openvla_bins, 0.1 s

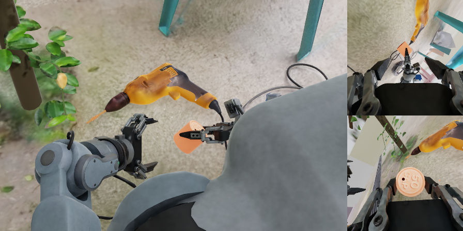R 37 43 1109, -89 2 46, 46 -13 88, 59. L -39 59 984, 47 -9 88, 0 -99 -11, 91. Camera 1084, 0 -55 -84

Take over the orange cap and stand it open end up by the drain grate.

127 126 124 121 120 137 111 131 126 130 125 134 119 226
